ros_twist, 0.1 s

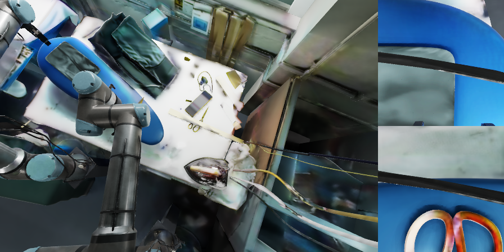R 389 211 193, 0 -1 -100, -9 100 -1, 40. L 425 791 219, 0 0 -100, 0 100 0, 50. Camera 385 -192 984, 18 15 -97, 62 -79 0

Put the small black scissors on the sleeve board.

right_twist: {linear: {x: 0.000, y: 0.000, z: 0.037}, angular: {x: 0.00, y: 0.00, z: 0.00}}
right_gripper: {position: 0.040}
left_twist: {linear: {x: 0.000, y: 0.000, z: 0.000}, angular: {x: 0.00, y: 0.00, z: 0.00}}
left_gripper: {position: 0.050}
